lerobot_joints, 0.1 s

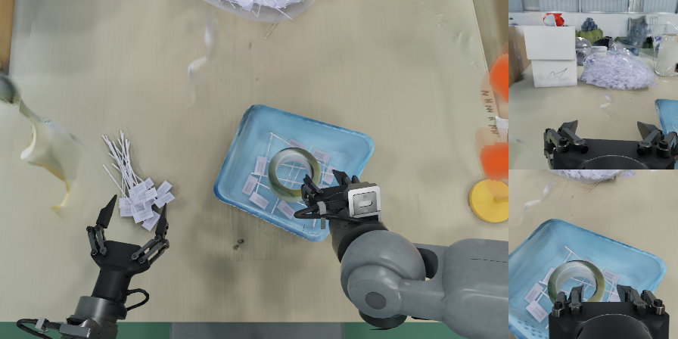R joints 33 42 -94 124 124 1 58, 468 -117 114, 58 10 -81, 17 -98 0, 52. L joints 98 -74 -33 -129 -12 17 2, 413 204 153, 95 -16 -27, -17 -99 2, 89. Camera 296 3 853, 24 0 -97, 0 -100 -1
{"right_j1.pos": 33.2, "right_j2.pos": 41.7, "right_j3.pos": -93.5, "right_j4.pos": 124.1, "right_j5.pos": 124.3, "right_j6.pos": 1.2, "right_j7.pos": 57.8, "right_grip.pos": 58, "left_j1.pos": 98.1, "left_j2.pos": -74.0, "left_j3.pos": -33.3, "left_j4.pos": -129.1, "left_j5.pos": -11.8, "left_j6.pos": 17.2, "left_j7.pos": 2.0, "left_grip.pos": 100}

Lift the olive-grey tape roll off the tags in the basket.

{"right_j1.pos": 29.8, "right_j2.pos": 44.5, "right_j3.pos": -94.3, "right_j4.pos": 118.8, "right_j5.pos": 122.6, "right_j6.pos": 2.2, "right_j7.pos": 55.1, "right_grip.pos": 56, "left_j1.pos": 98.2, "left_j2.pos": -71.7, "left_j3.pos": -32.3, "left_j4.pos": -129.1, "left_j5.pos": -13.5, "left_j6.pos": 16.7, "left_j7.pos": -0.2, "left_grip.pos": 100}
